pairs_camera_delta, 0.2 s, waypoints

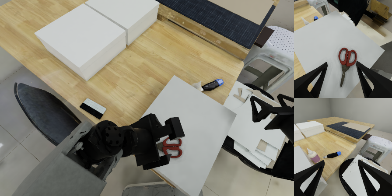R 375 2 477, -11 -69 71, 99 -5 10, 89. L 45 121 434, 62 20 76, 23 88 -42, 79. Camera 578, 8 -42 -90

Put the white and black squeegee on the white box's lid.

R: position x=+0 y=+0 z=+0 | L: position x=-51 y=-38 z=-1 rotation rx=+0.5 ry=-1.2 rz=+6.0 grip=+1
